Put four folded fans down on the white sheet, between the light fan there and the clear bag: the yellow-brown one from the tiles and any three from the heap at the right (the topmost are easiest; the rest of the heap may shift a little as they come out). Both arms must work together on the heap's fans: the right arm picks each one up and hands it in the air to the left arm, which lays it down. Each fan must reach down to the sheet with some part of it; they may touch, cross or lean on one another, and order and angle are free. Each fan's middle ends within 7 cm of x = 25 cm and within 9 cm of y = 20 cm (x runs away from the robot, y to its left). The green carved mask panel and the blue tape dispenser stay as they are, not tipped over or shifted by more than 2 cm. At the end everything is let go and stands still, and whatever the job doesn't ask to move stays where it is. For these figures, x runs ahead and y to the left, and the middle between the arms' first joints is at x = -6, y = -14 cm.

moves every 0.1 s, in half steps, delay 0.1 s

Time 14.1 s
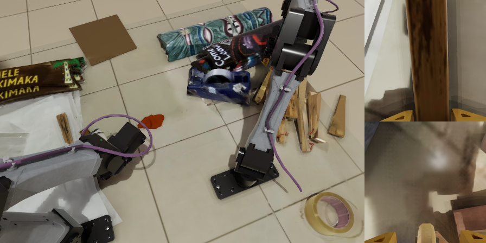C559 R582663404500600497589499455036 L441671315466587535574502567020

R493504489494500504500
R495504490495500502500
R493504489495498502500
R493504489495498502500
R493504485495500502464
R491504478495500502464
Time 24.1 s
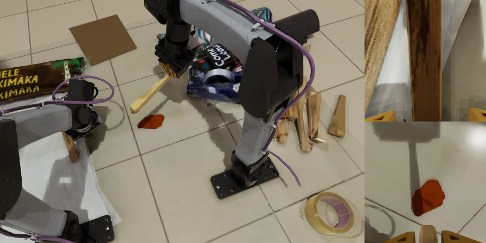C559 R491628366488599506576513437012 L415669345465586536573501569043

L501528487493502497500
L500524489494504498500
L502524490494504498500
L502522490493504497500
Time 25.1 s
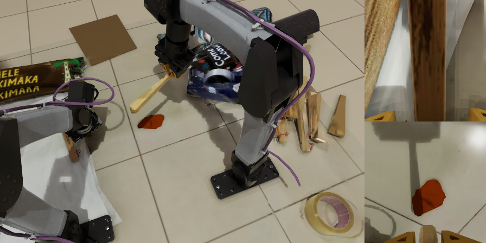C559 R491628366488599506576513436012 L415670344465587536573501569043

L501516492
L501516492
L501514492
L501514492
L501514492
L501514492
L501514492
L501514492
L501514492
L500510494
L500506496
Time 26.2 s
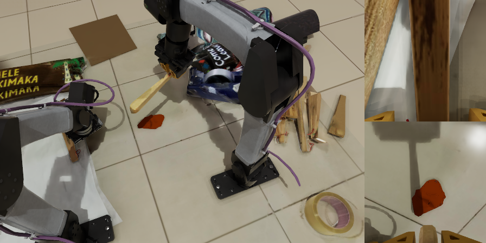C559 R491628366488599506576513436012 L415672344466587535573502568043

L500506496
L500506496
L500506496498502499460
L500506496498502499460
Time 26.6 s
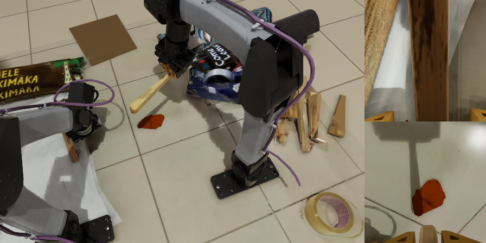C559 R491628366488599506576513436012 L415672344466587535573502568032

L500506494497500501479
L500506494497500501481
L500506494497500501481
L500506494497500501481
L500506494
L500506494
L500506494
L500506494
L500506494
L500506494
L500506494
L500506494
L500478494
L500452496
L499412487498502499490
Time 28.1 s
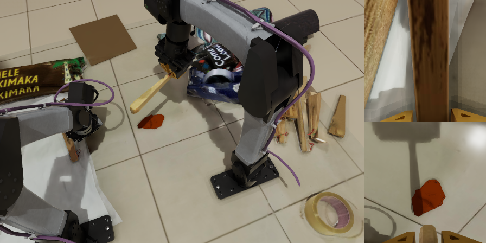C559 R491628366488599505576513436012 L415672344466587535574502568020

L496374481500506500490
L487382461504514500490
L479414437502520501490
L478454412497524501490
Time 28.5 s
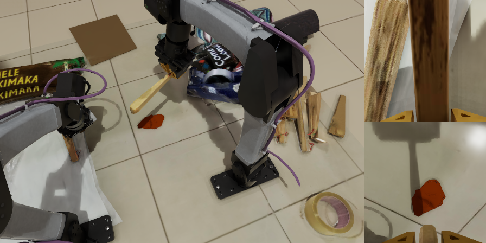C559 R491628366488599505576513436012 L414658341467587537576501565020

L481484399491528501490
L483488404494532500490
L484484413498534499490
L493484444501528498490
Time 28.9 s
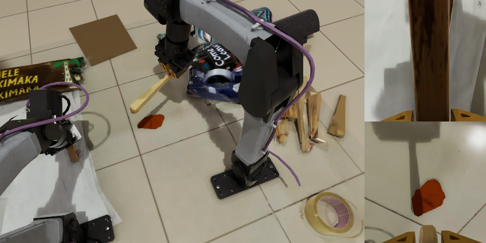C559 R491628366488599505576513436012 L409656325471588538582502558020

L496486443501530498490
L497490441501532498490
L494492431501530498490
L499488442501530498490
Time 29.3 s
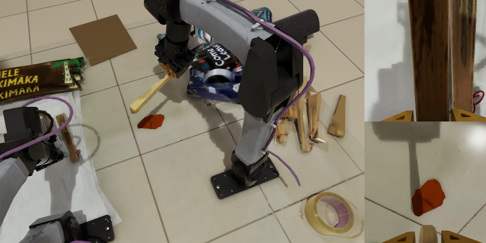C559 R491628366488599505576513436012 L405655315475588540587502550020

L507500460501528498490
L511512470501524498490
L512516479501522498490
L509510486503518499490
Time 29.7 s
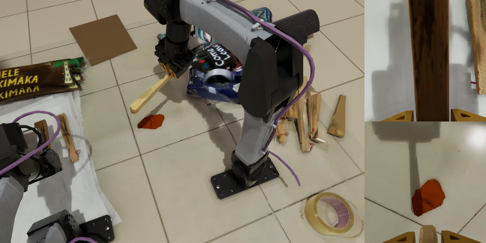C559 R491628366488599505576513436012 L403658307479589541591502542020

L507500494507514498490
L506498496509512499490
L504496500511510500490
L504496500510510502490
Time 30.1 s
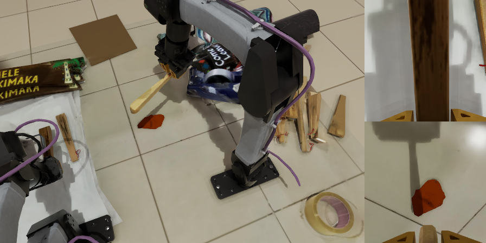C559 R491628366488599505576513436012 L403661304482590540592502538020

L503494503510510502490
L502488507510508502490
L501484513510506502490
L503482514513506501490
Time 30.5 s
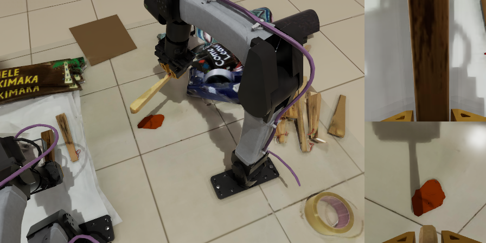C559 R491628366488599505576513436012 L404663302483590539593502536020

L503482514513504501490
L501482513513504501490
L501482513512504502490
L501482515510504502490
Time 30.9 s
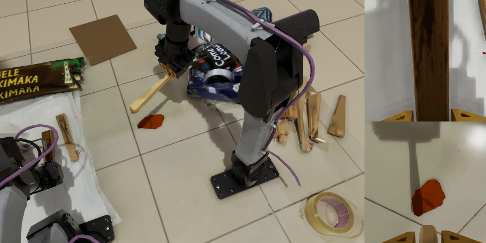C559 R491628366488599505576513436012 L404663302483590540594502535020

L501482515510504502490
L501482515510502502490
L501482515510502502490
L501482515512502502490
L501482515510502502490
L501482515510502502490
L501482515510502502490
L501482515512502502490
L501482515510502502490
L501482515510502502490
L501482513510502502490
L499484513510502502490
L499484513510502502490
L501484513510502502490
L501484513510502502490
L501484513510502502490
L499484513510502502490
L501484513510502502490
L503490516511502500490
L504494519513504501490
L506498519513502501490
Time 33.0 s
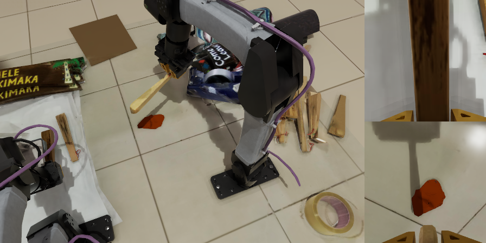C559 R491628366488599505576513436012 L404663302483590540594502535020

L506502519513502501490
L505500521515502501490
L504498523515502501490
L504498523515502501490
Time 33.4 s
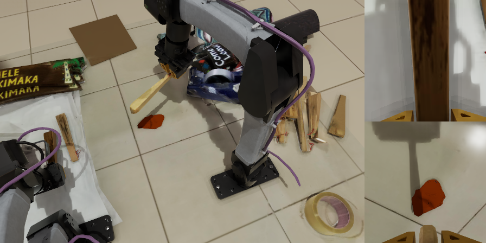C559 R491628366488599505576513436012 L404665302483590541594501535020

L504498523513500501490
L505498521513500501490
L504500519511500500490
L503504516511498500490
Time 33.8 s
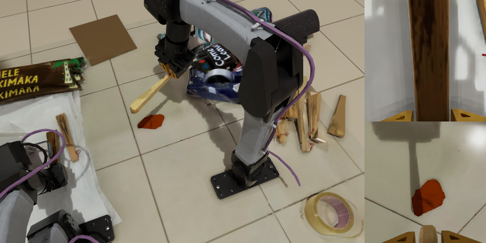C559 R491628366488599505576513436012 L405667303483589543594501534020

L503502516509498499490
L502500518509498499490
L502498518510500502490
L503502516508500501490
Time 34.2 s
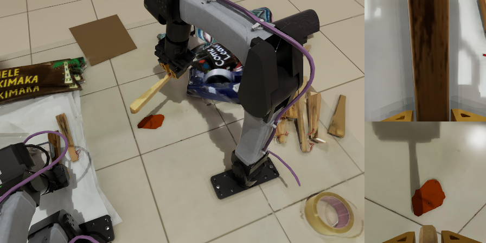C559 R491628366488599505576513436012 L405669304483588544594501534020

L503504514508498501490
L499502515508498501490
L496500516508498501490
L496500516508498501490
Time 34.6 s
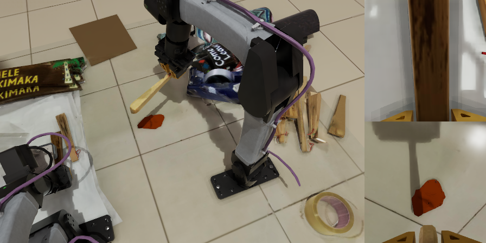C559 R491628366488599505576513436012 L406671304484588545594500533020

L498500512506498500490
L498502510506498500490
L500504506
L500506506
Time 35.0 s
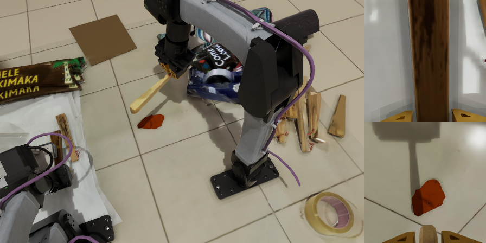C559 R491628366488599505576513436012 L405672305483587546594501533020

L500500500500500500490
L500500500
hold
hold
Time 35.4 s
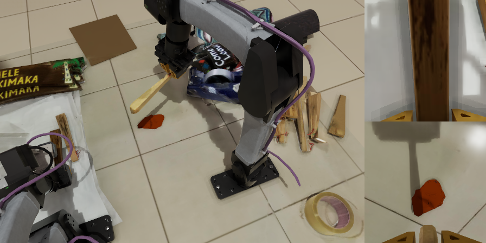C559 R491628366488599505576513436012 L405672306483586547594501533020

L503500499500500500540
L503500499500500500540
L503500499500500500534
L503502497498500499505
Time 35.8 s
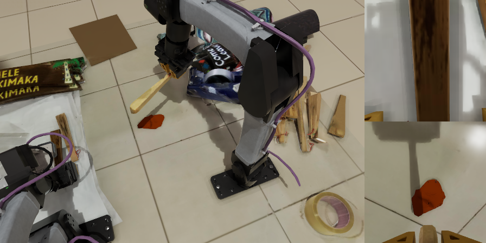C559 R491628366488599505576513436012 L405672306482586547594501533058

hold
hold
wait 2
L503470493
L504442489
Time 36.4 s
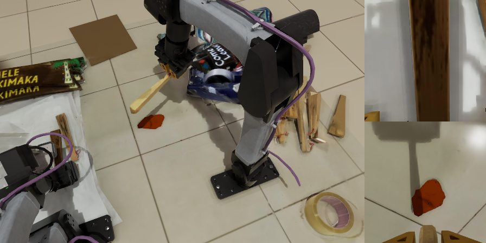C559 R491628366488599505576513436012 L405672306482586547594501533061

L522406493500508500500
L536378507503516503500
L563388520502530505500
L581410522500536504500
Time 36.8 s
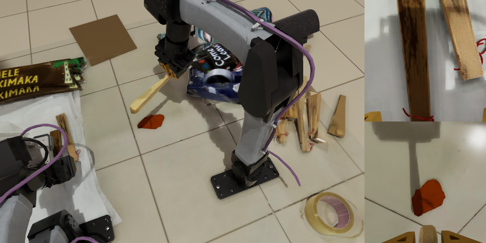C559 R491628366488599505576513436012 L409658307485585551597502526061

L586430526500536504500
L580430530502534505500
L576424542508532507500
L576424548511534506500
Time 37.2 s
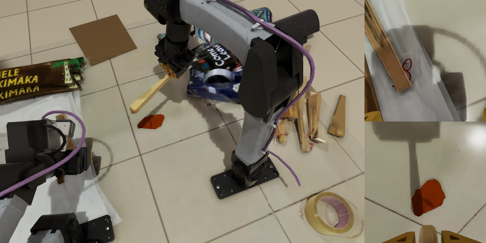C559 R491628366488599505576513436012 L425647312498584554600504498061

L576422552512534507500
L578420555515536506500
L581416556516538504500
L583414557518540503500
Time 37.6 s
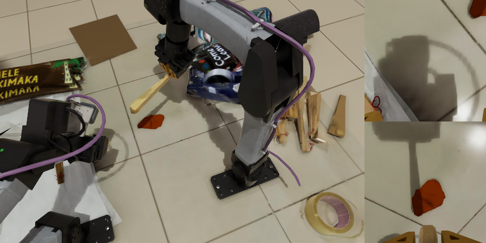C559 R491628366488599505576513436012 L439638320508583555597506476061

L586412560521544501500
L592408563522546500500
L590416562520546497500
L591424558521544495500
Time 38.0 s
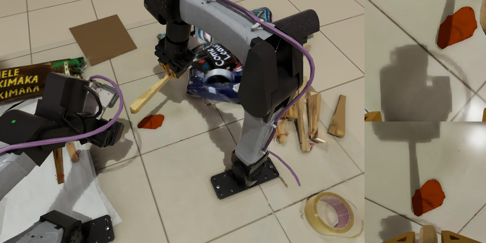C559 R491628366488599505576513436012 L451629328518582555590510457061

L583434551519540494500
L578456553517534494500
L568472558516526491500
L562486558516522491500
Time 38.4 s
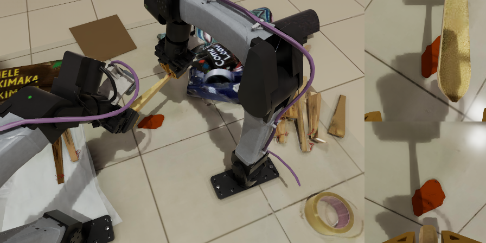C559 R491628366488599505576513436012 L461625334526580553581512443061

L557482554516518491500
L546470541519514490500
L539470538517512489500
L533470536517510489500
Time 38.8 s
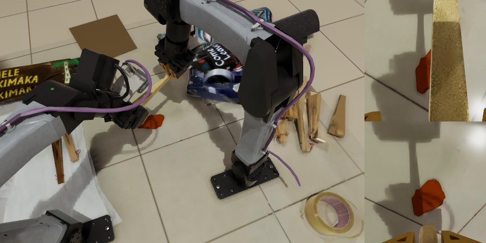C559 R491628366488599505576513436012 L466629339529580552578512438061

L532478535514508490500
L530482533514506490500
L529482530512506492500
L530486528512506492500
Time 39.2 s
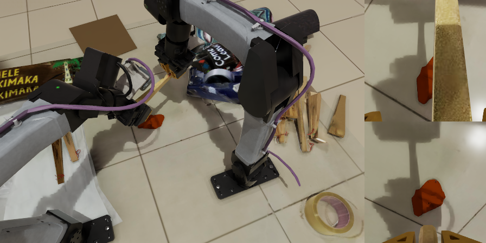C559 R491628366488599505576513436012 L468629342530579553577512438061

L528490528509506493500
L527488525511506493500
L522486521509506493500
L521482519509506493500
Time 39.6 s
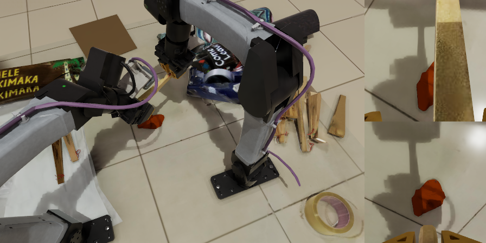C559 R491628366488599505576513436012 L469631343531579554577513437061

L518482515509506493500
L518482515509506493500
L518482513509506493500
L517484513508506495500
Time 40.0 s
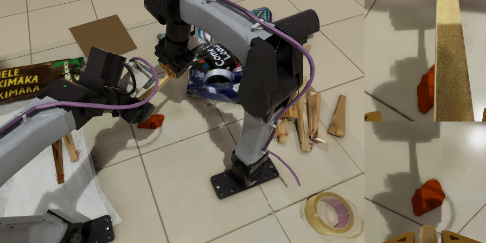C559 R491628366488599505576513436012 L469630344531578554577513437061

L517484513507506494500
L517484513507506494500
L517484513507506494500
L517484513507506494500
L517484513507506494500
L515484512508504495500
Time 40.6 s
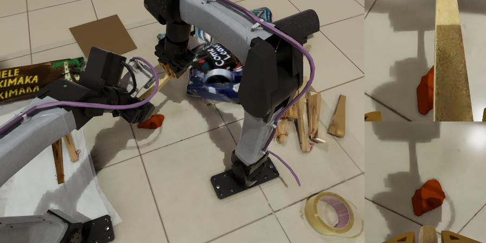C559 R491628366488599505576513436012 L470631344532578554577512437061

L511482511508502495500
L508484507506502496500
L507488505
L506490502
